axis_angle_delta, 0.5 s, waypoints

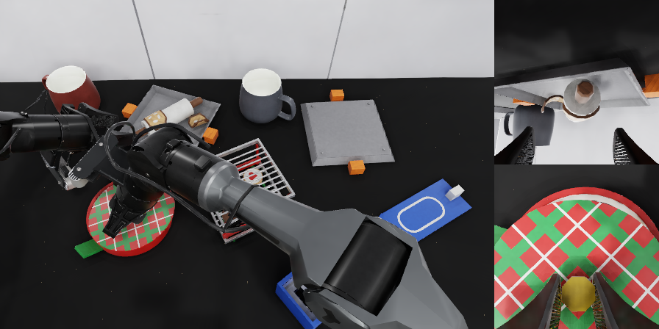R 307 162 69, 16 45 -88, 91 -40 -4, 20. L 464 205 71, 53 -59 -60, 74 67 -1, 55. Camera 16 -37 628, 56 0 -83, 1 -100 0

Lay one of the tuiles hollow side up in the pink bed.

right position: 0.6 0.5 0.9; rotation: 0.23 -0.44 -0.87 2.4; gripper: 0.0
left position: 2.8 -1.6 -0.8; rotation: -0.34 -0.63 -0.70 3.4; gripper: 5.6
